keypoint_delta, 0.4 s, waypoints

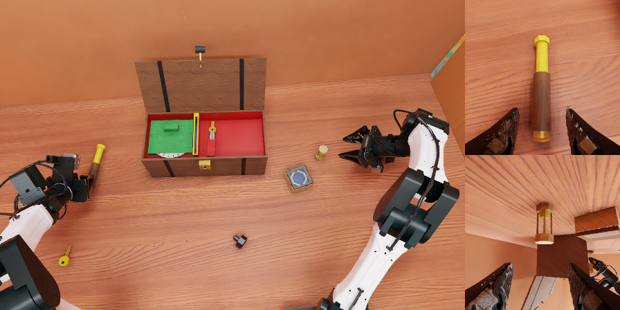R 321 811 409, -71 64 30, -37 1 -93, 50. L -449 844 332, 6 72 70, 100 0 -9, 50. Camera 909, -1 90 43, 100 1 0

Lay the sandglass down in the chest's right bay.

R462533514500501499498498490 L500500500505500500496500500
